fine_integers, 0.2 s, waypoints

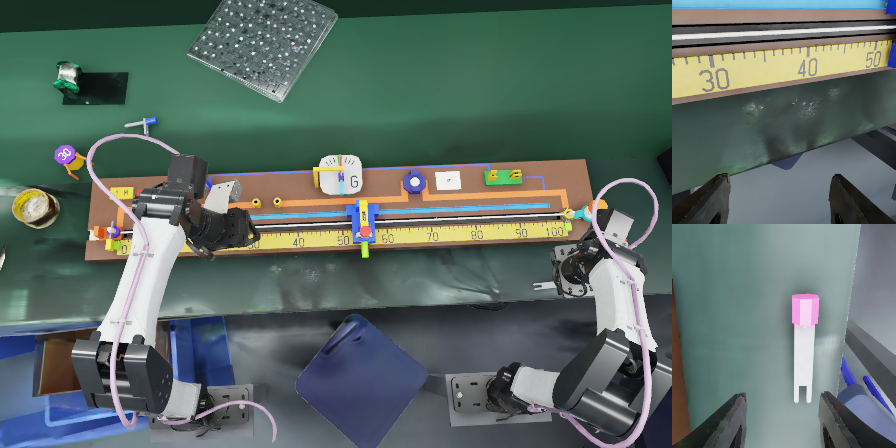R 231 -461 70, 5 -15 -99, -100 -5 -5, 35. L 319 193 171, 1 -44 -90, -2 -90 44, 46. Camera 81 24 1084, 27 -1 -96, -5 -100 0
23066,-46093,7026,22140,-21166,2181,3497,31922,19305,17053,26892,-292,255,4605

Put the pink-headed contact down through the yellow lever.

22152,-45443,5547,22331,-21141,1210,3410,31915,19310,17080,26893,-293,256,4620
